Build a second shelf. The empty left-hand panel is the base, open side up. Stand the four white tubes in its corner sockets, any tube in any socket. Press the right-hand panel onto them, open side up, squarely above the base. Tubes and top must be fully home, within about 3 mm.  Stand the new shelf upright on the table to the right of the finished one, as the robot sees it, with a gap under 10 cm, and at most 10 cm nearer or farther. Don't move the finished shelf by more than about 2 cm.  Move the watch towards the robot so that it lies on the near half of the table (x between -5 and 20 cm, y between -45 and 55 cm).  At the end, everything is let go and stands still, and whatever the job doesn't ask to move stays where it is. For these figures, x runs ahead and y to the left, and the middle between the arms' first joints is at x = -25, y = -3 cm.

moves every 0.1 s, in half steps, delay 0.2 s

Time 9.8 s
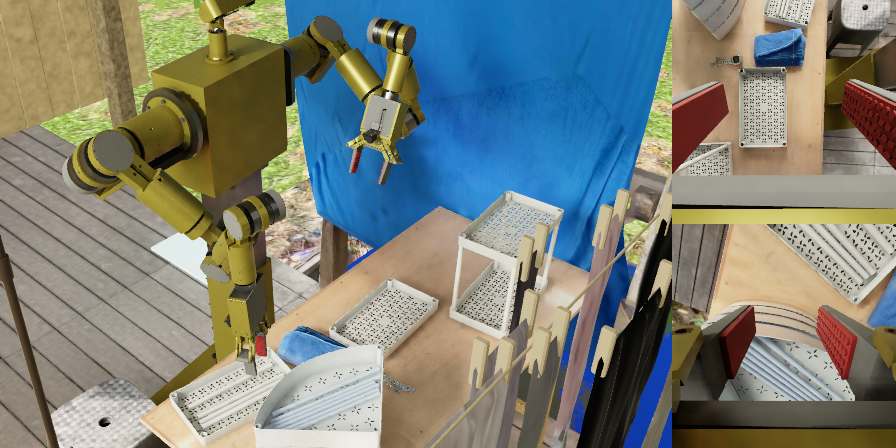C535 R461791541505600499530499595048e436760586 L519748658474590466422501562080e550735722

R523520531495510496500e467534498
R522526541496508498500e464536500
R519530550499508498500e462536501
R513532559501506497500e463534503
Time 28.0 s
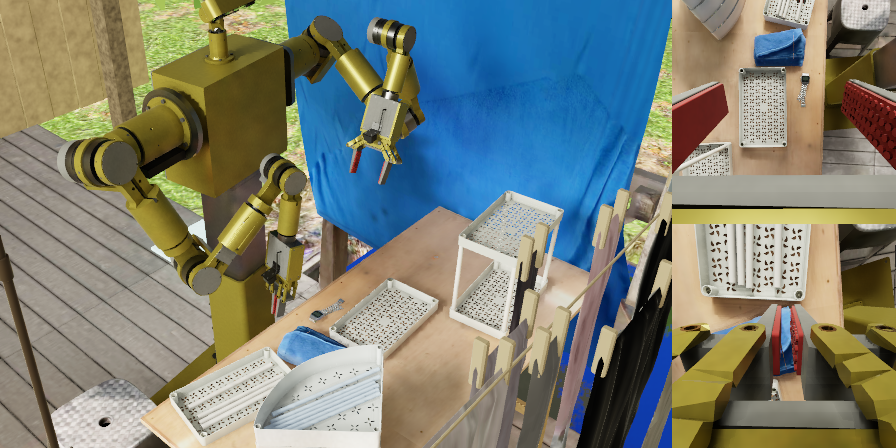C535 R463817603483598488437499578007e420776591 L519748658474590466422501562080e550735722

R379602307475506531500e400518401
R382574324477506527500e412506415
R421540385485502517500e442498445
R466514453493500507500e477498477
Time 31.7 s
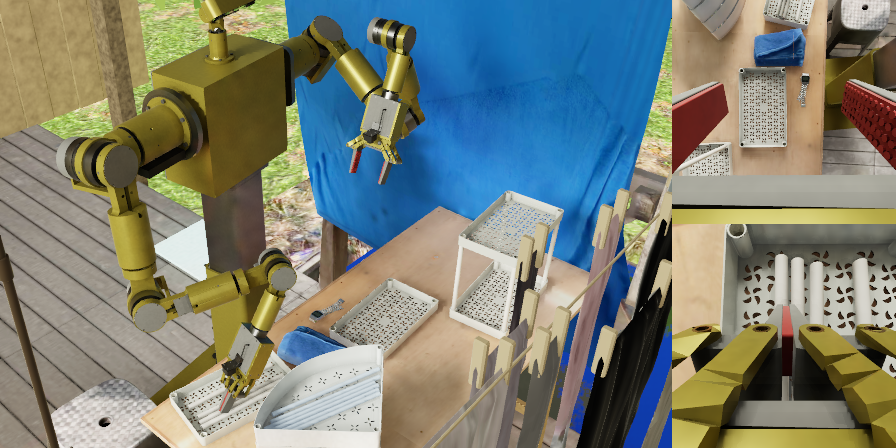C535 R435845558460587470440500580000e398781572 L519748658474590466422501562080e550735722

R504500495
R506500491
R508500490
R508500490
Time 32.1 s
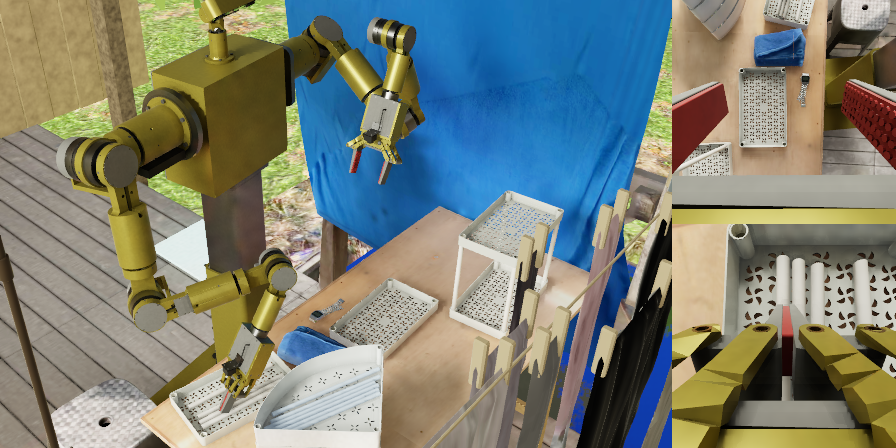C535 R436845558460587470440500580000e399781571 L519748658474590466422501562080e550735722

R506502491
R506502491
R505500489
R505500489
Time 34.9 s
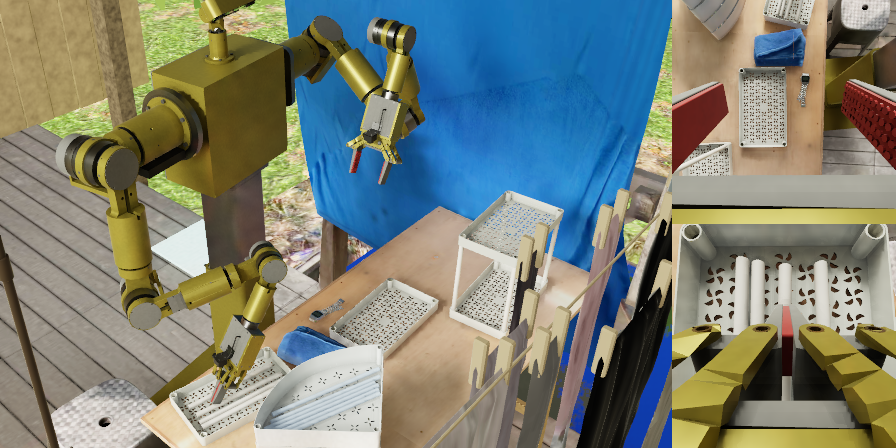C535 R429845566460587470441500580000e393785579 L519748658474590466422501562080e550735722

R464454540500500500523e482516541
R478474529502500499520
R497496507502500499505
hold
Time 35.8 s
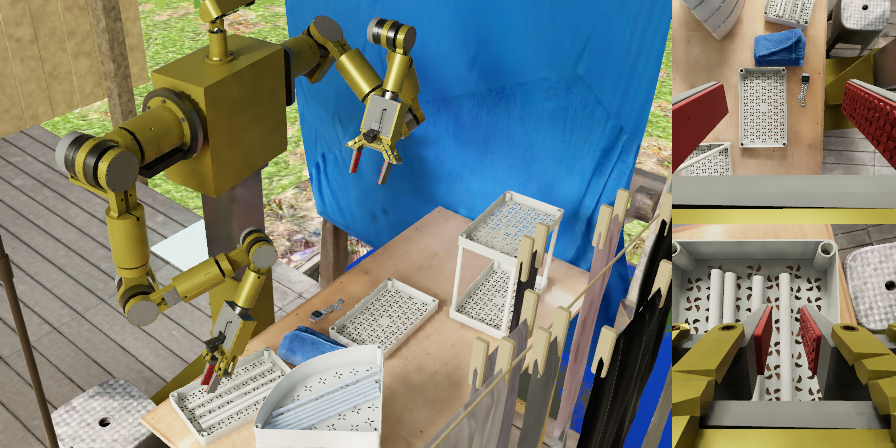C535 R424842572461587471440500580021e389787583 L519748658474590466422501562080e550735722

R495512496
R497506499e497504517
R500506500e496506519
R499508503
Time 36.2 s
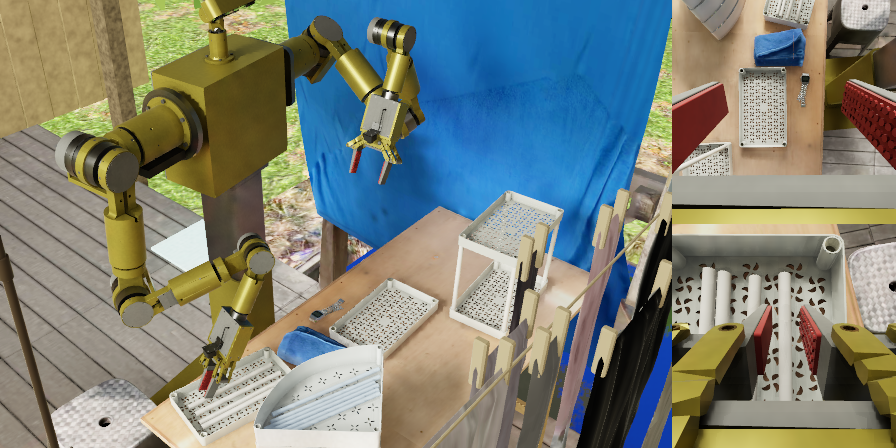C535 R423844570461587470439500580021e387787583 L519748658474590466422501562080e550735722

R500506500
R500506500
R500506500
R499506498
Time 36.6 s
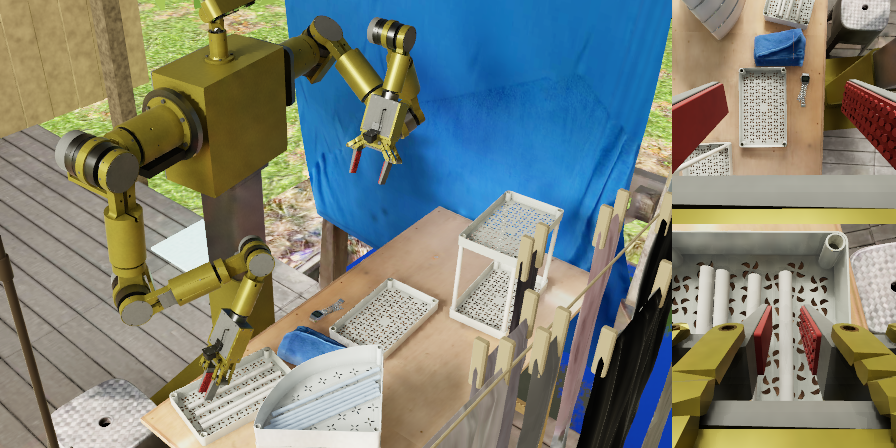C535 R423845571461587470440500580021e386788584 L519748658474590466422501562080e550735722

R499510498e496504515
R500514500e497504517
R499508503
hold
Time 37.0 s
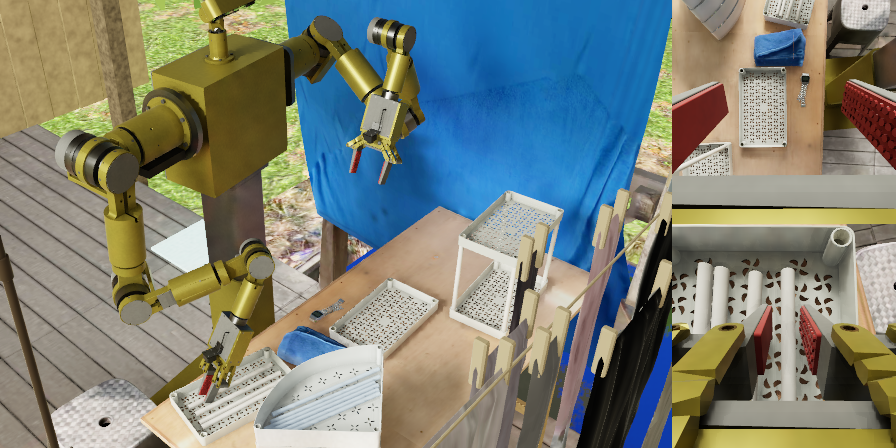C535 R423847570461587470439500580021e386788585 L519748658474590466422501562080e550735722

R502500499500500500478
R502500499500500500478
R500500500500500500488
R500500500500500500490
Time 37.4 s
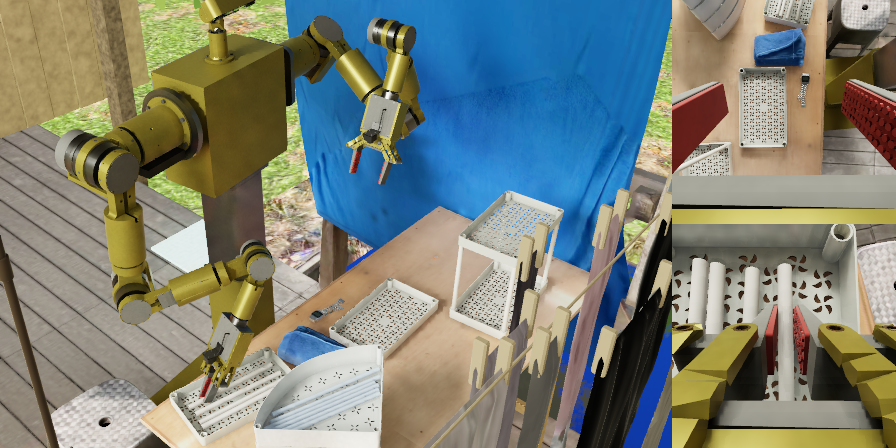C535 R423848570460587470440500580010e386788586 L519748658474590466422501562080e550735722

R500500500500500500490
R500500500500500500490
R510458501502500499490
R521418503504500495490
R555424507508500487490
R582440508511500481490
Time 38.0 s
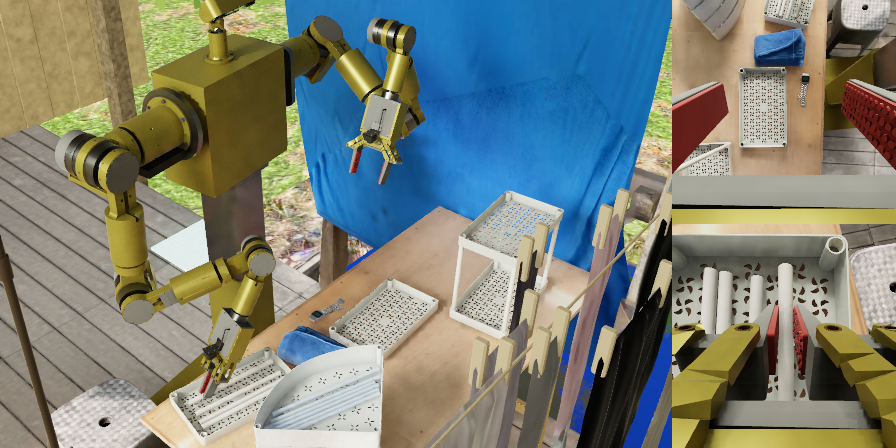C535 R425839570462588471440500580010e390787586 L519748658474590466422501562080e550735722

R589442508513502479490
R588442509513502479490
R589440508513502479490
R588442509513502479490
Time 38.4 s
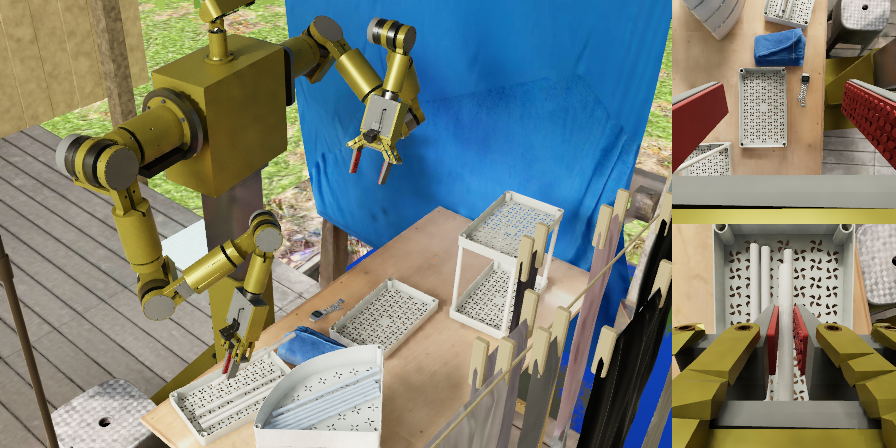C535 R443826573475595480440501580011e403784586 L519748658474590466422501562080e550735722

R588442509513502479490
R586440510513500479490
R588440509513500479490
R587440507513502479490
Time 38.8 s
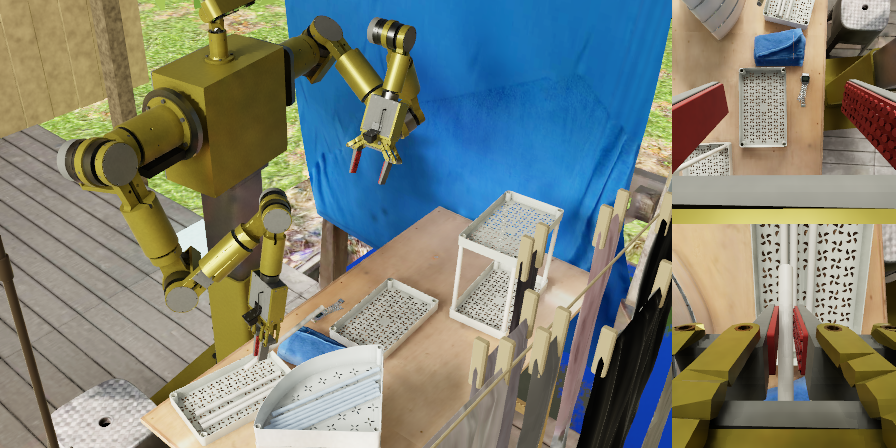C535 R462813575489599490441502581011e417777586 L519748658474590466422501562080e550735722

R585440508514502481490e548458471
R588440509514502481490e542456462
R548464499507500488490
R509492499
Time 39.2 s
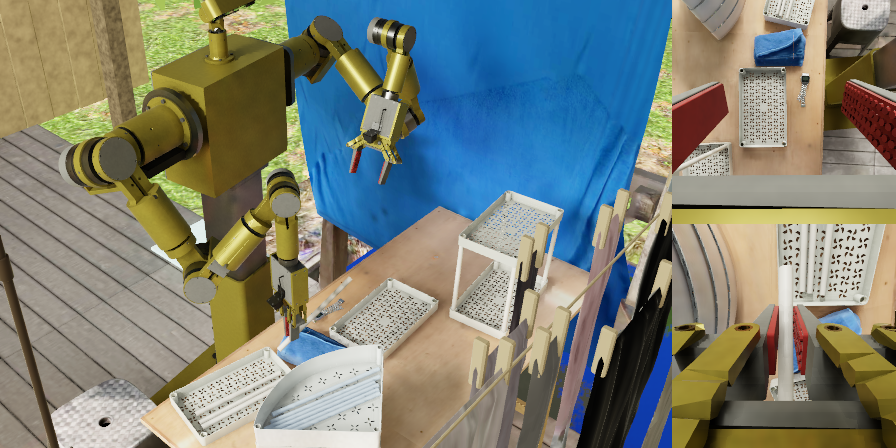C535 R480800577504600501442501581011e426770584 L519748658474590466422501562080e550735722

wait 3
R504500502e501500502
R513504506501500497490e501500502
R528510513501500494490e498502501
R540516521503498493490e499502503
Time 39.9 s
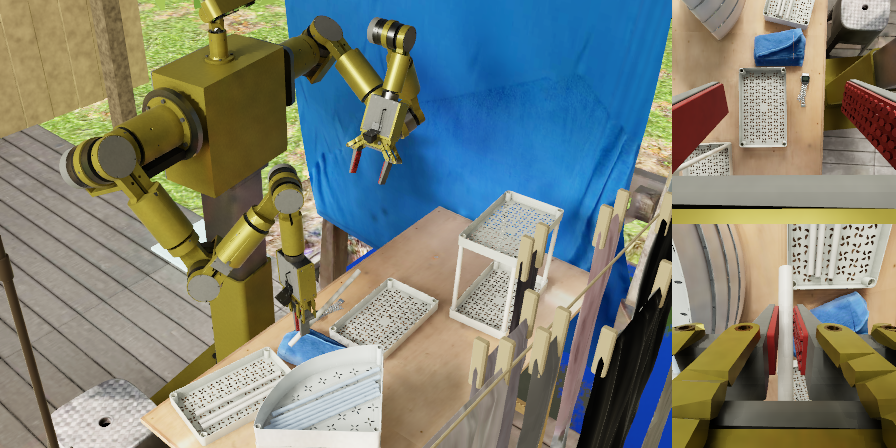C535 R483800577506600502442502581011e429768582 L519748658474590466422501562080e550735722

R551520526503498491490e501502504
R563522533504500488490e499502506
R570526540506498487490e502502506
R576530546507498486490e500502507
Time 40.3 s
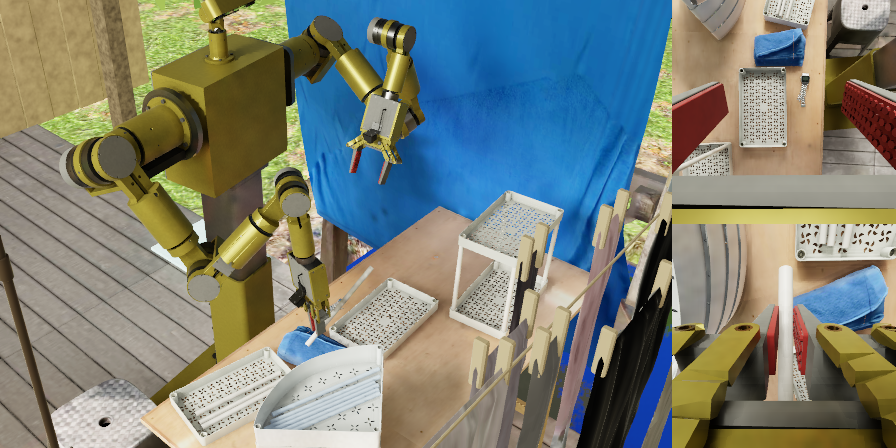C535 R497804584516599505442505581011e428768583 L519748658474590466422501562080e550735722

R582532554509498484490e500502507
R583534560509498484490e500502507
R584534564511498483490e501502509
R587534569511498481490e499504510
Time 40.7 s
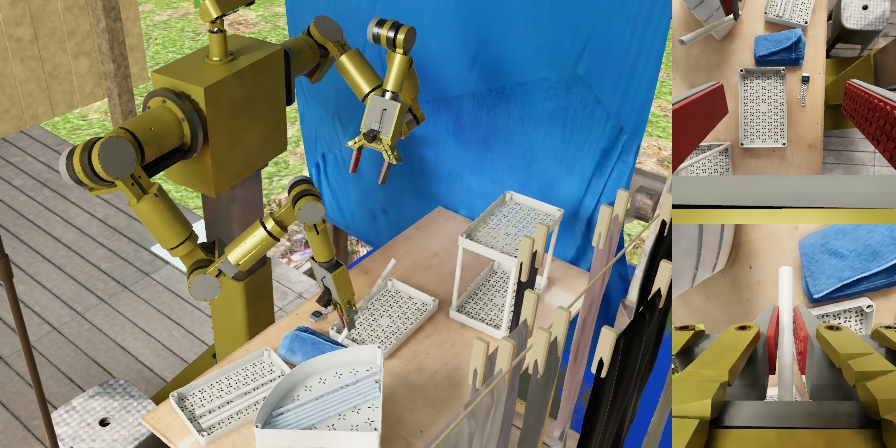C535 R513810595526596511441507581011e428769584 L519748658474590466422501562080e550735722

R585534573511500481490e499504510
R579534575512500482490e501502509
R578532578514500481490e501502509
R573532577515500483490e499504510
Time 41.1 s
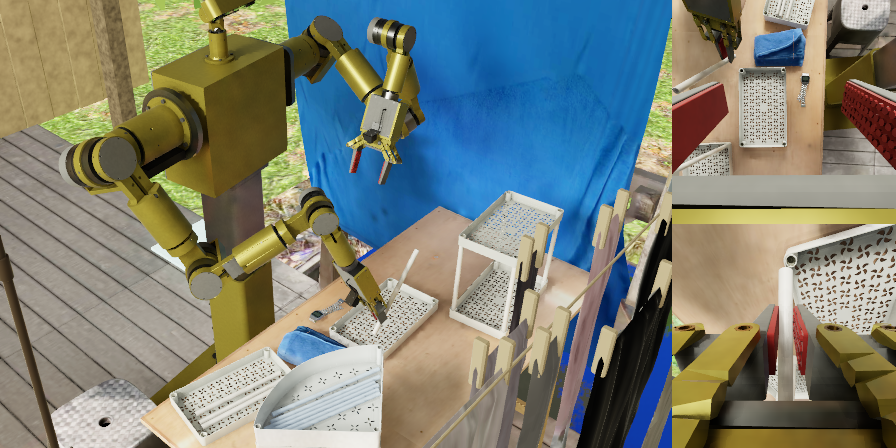C535 R533817611541589520442508581011e428770586 L519748658474590466422501562080e550735722

R567530575517500482490e501504512
R562528574516502480490e498506511
R552526571515502483490e499504510
R548522569515500483490e502502511
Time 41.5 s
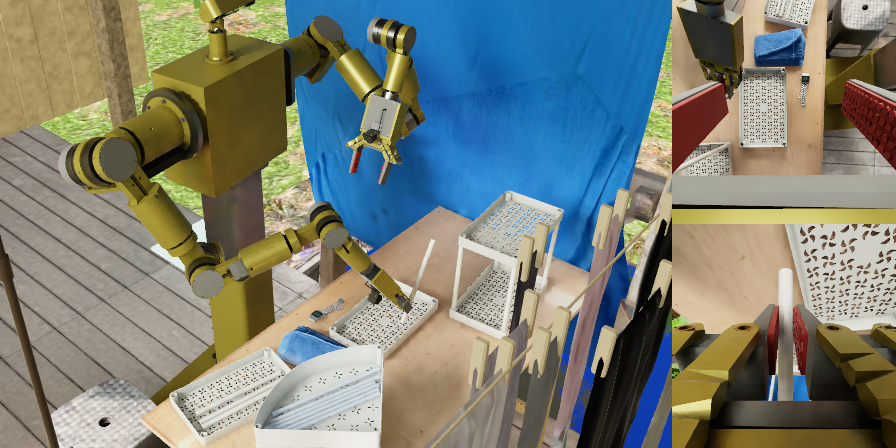C535 R550823630555577531444506583011e428770588 L519748658474590466422501562080e550735722

R544518562513502484490e501502512
R535520556514502486490e501502512
R530514552514502486490e499502510
R525512545513502487490e500502507
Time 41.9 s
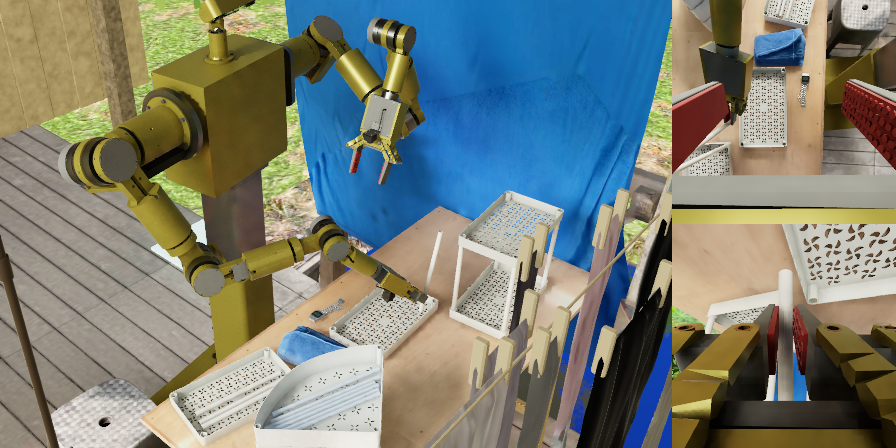C535 R560826643565565539446504584011e428771591 L519748658474590466422501562080e550735722

R521508542511500488490e500502507
R515508533511502491490e500502507
R512506528511502491490e499502506
R508504523509500492490e499502506
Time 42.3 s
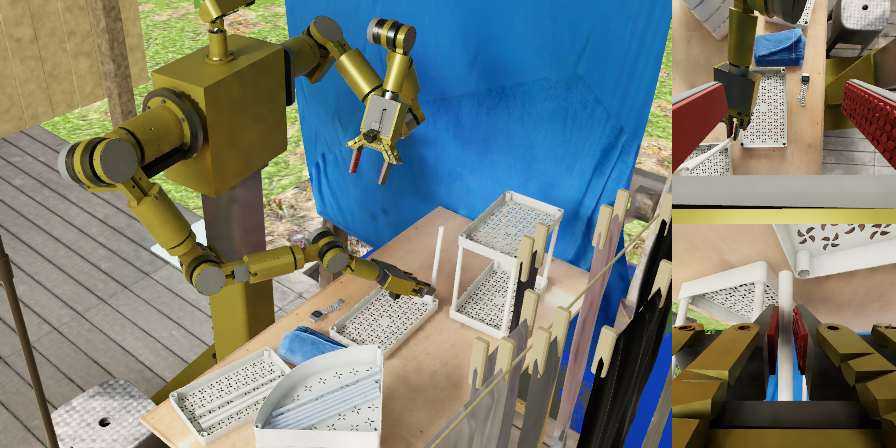C535 R564828651571556543447501585011e428771592 L519748658474590466422501562080e550735722

R507502517506500494490e499502506
R503500512504502495490e499500503
R500502507e500500500
R501502504e501500502
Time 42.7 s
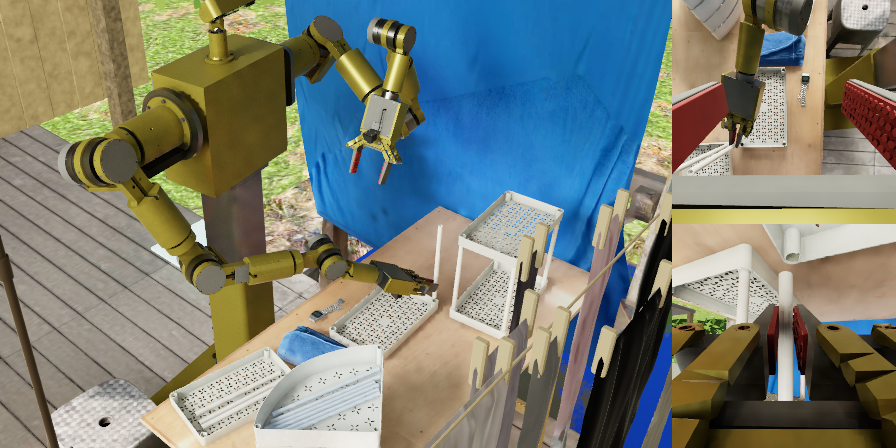C535 R566827655574549545448500585011e428772593 L519748658474590466422501562080e550735722

hold
hold
hold
hold
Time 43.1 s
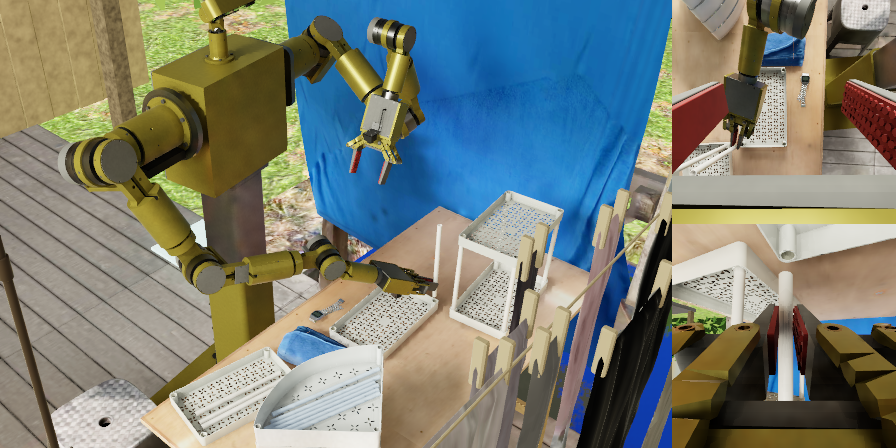C535 R566828655574550545448500585011e428772593 L519748658474590466422501562080e550735722

R501506502
R503512505
R503512505
R503512505
R502512503
R502510503
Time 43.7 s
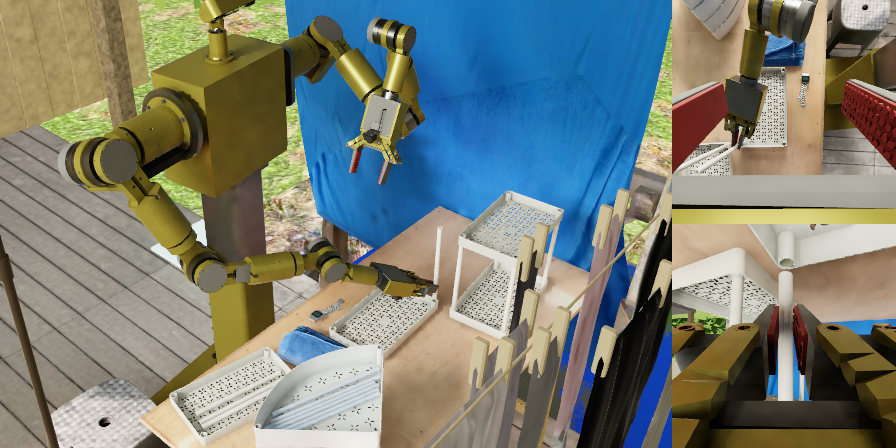C535 R567831656574550545448500586011e429771594 L519748658474590466422501562080e550735722

R501508502
R501508502
R501508502
R500508500
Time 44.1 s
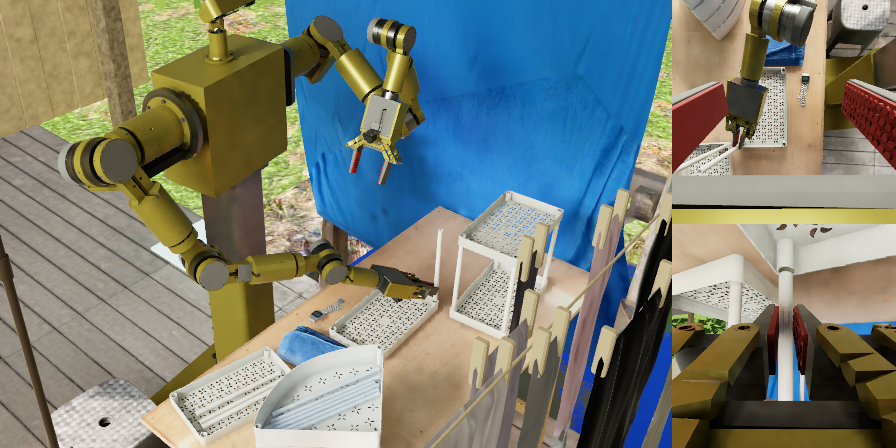C535 R567833656574550545448500586011e430771595 L519748658474590466422501562080e550735722

R500506500
R500506500
R500506500
R500504500e498502511
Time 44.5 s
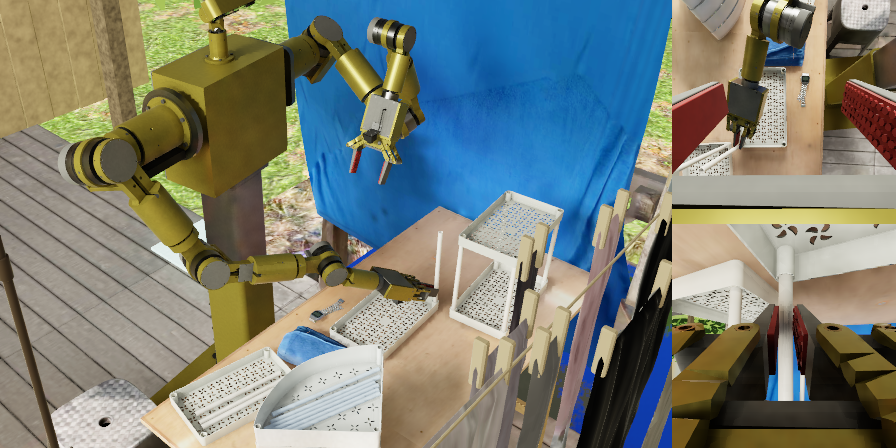C535 R567834656574550545448500586011e430770595 L519748658474590466422501562080e550735722

R498504501e498502511
R499502503
R500504500
R499506498
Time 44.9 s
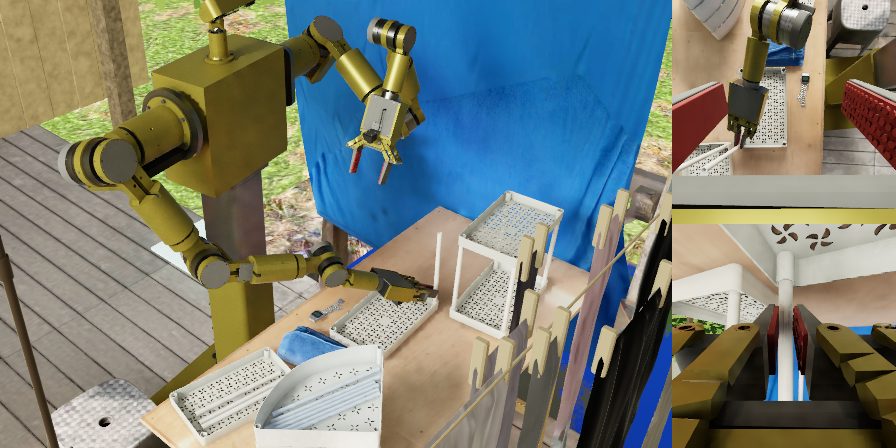C535 R567835657574550545448500585011e430770596 L519748658474590466422501562080e550735722

R497506499
R497504499
R500504500
R500506500
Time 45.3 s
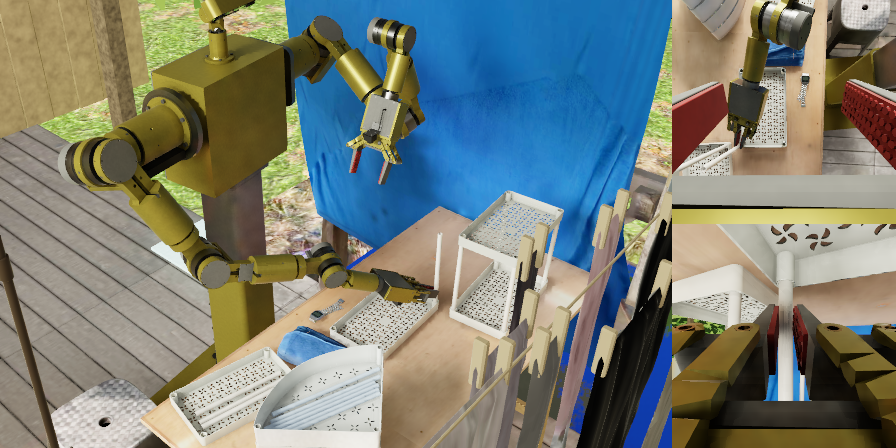C535 R567835657574549545448500586011e430770596 L519748658474590466422501562080e550735722

R497506499
R497504499
hold
hold
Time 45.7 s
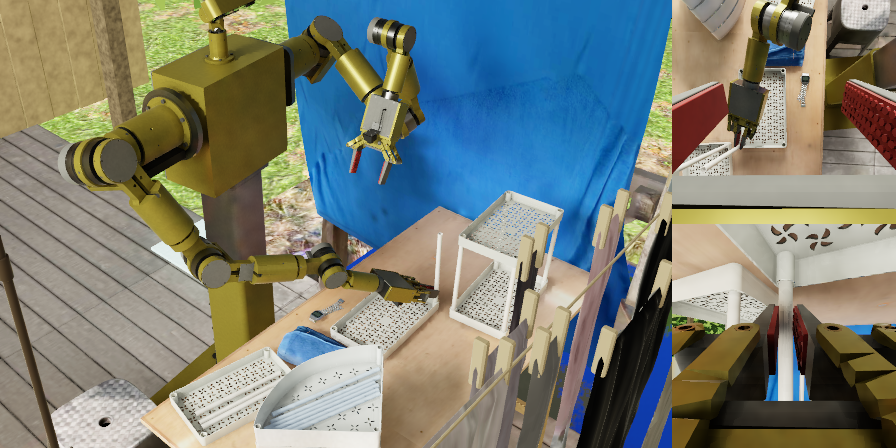C535 R567835657575549545448500586011e430771596 L519748658474590466422501562080e550735722

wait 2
R500498500500498500514e505496497
R501496502500498500512e504496499
R473472482499500503520
R442450464497500507513
R433448453492500513507
R433446453486500519500
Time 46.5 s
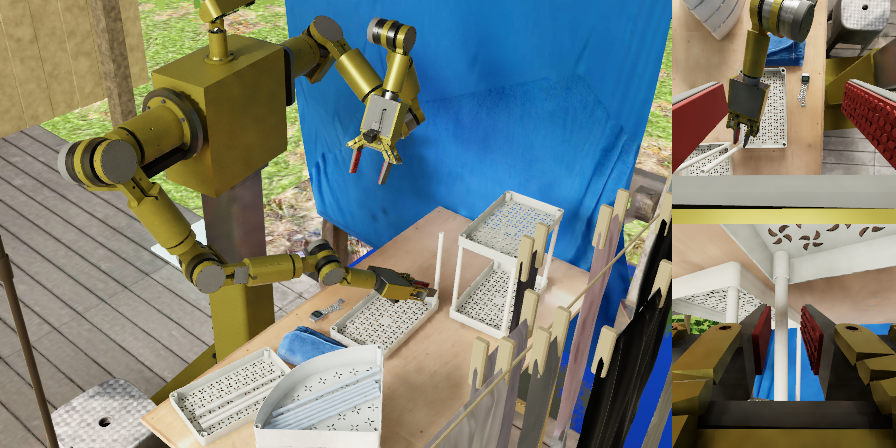C535 R558829653571554545447499585029e424774591 L519748658474590466422501562080e550735722

R433444453484500520500
R434442455486498519500
R437442456486498519500
R437442456484498520500e519484485
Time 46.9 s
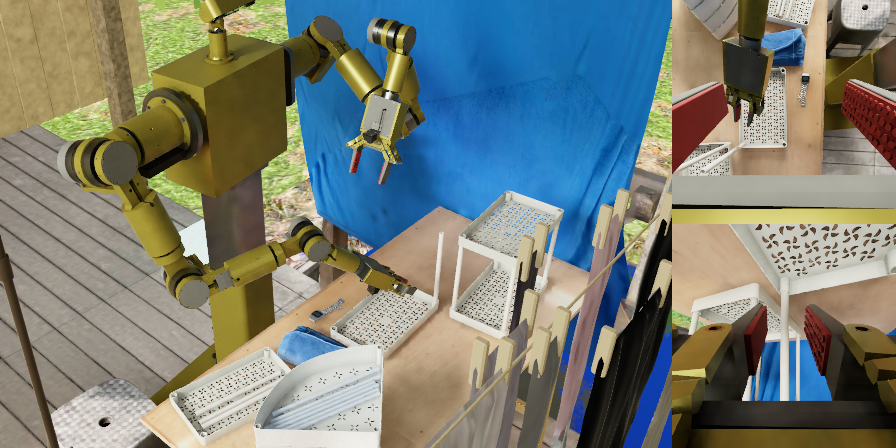C535 R543818642561569538447500585029e420775584 L519748658474590466422501562080e550735722

R437442456484498520500e525480491
R435442457486498522500
R440440456484498520496
R438440454484500520500
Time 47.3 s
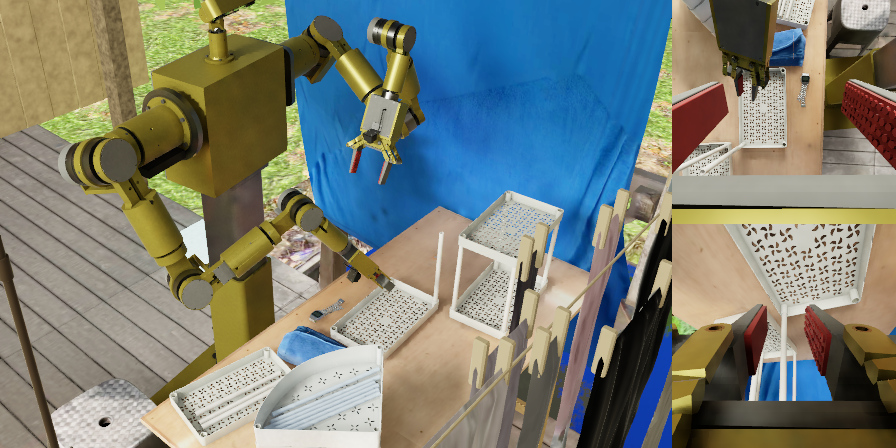C535 R530809633549582531445501584029e424770579 L519748658474590466422501562080e550735722

R436442454486500522500
R438440457487498521500
R440440456486498519500
R437440456484498520500
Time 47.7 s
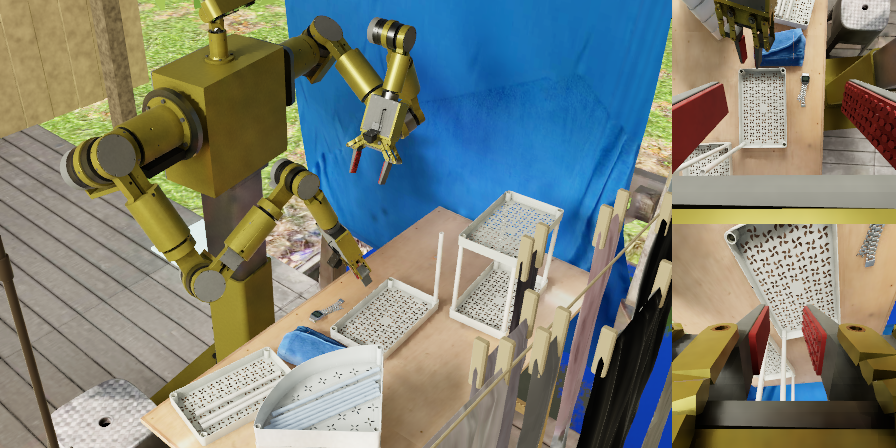C535 R514797623533592521445501583026e433761575 L519748658474590466422501562080e550735722

R438442457484498520500
R438442457484498520500
R467464476492498510500
R498490497e504486488
